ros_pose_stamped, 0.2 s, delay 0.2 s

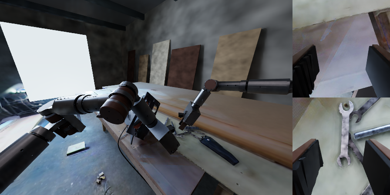R 665 -215 89, 13 40 -91, 95 -32 -1, 39. L 458 -90 137, 22 -49 -84, -91 -42 0, 44. Base. Camera 132 -2 437, 96 0 -29, 0 -100 -2
right_pose: {position: {x: 0.6648, y: -0.2153, z: 0.0893}, orientation: {x: -0.795, y: -0.567, z: -0.172, w: 0.126}}
right_gripper: {position: 0.0386}
left_pose: {position: {x: 0.4584, y: -0.0900, z: 0.1367}, orientation: {x: 0.809, y: -0.516, z: 0.237, w: 0.153}}
left_gripper: {position: 0.0441}
base: {forward: 0.0000, left: 0.0000, turn_left: 0.000}

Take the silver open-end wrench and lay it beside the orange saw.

right_pose: {position: {x: 0.6628, y: -0.2257, z: 0.0402}, orientation: {x: -0.816, y: -0.555, z: -0.132, w: 0.091}}
right_gripper: {position: 0.0375}
left_pose: {position: {x: 0.4583, y: -0.0900, z: 0.1366}, orientation: {x: 0.809, y: -0.516, z: 0.237, w: 0.153}}
left_gripper: {position: 0.0431}
base: {forward: 0.0000, left: 0.0000, turn_left: -0.002}
